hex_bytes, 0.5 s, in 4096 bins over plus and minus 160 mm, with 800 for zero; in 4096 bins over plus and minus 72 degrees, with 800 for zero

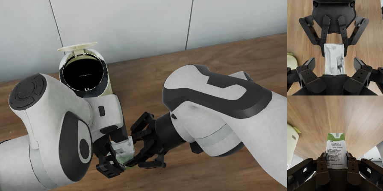R -34 883 356, -75 64 -16, 21 -1 -98, 35. L -60 850 350, 37 93 8, 21 0 -98, 85. Camera 1006, 0 87 50, 100 0 0

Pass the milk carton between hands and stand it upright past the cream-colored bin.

8057F780880080080095B82E80E81C800800800866
